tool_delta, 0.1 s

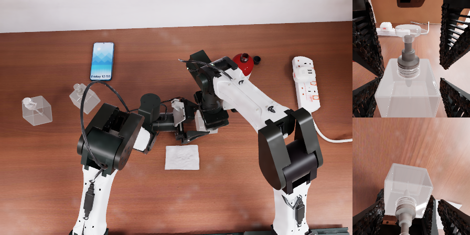R 91 824 349, 1 100 -2, 28 -2 -96, 67. L 76 855 351, 99 14 9, 9 1 -100, 74. Camera 899, -1 92 39, 100 1 0

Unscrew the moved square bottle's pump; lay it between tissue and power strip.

R497495498502499500485 L496502500498500496499
